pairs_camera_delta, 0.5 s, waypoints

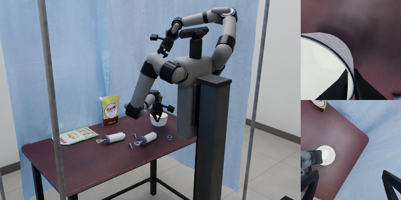R 69 -276 1990, -35 65 68, 28 -62 74, 89. L 45 127 2064, 4 87 49, -21 49 -84, 8. Camera 907, 0 -94 -34

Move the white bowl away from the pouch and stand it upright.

L: position x=+3 y=+34 z=-41 rotation rx=+1.4 ry=+6.6 rz=+2.4 grip=-8
